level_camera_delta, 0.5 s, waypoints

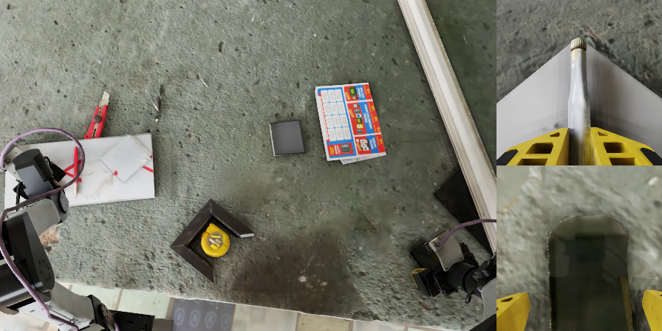R 429 1035 122, -23 90 37, 85 0 53, 78. L -532 1020 345, -59 61 53, 63 -5 77, 14. Camera 1053, 0 94 33, 100 0 0

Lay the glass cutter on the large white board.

R501506503499500499499 L503505495499498500486
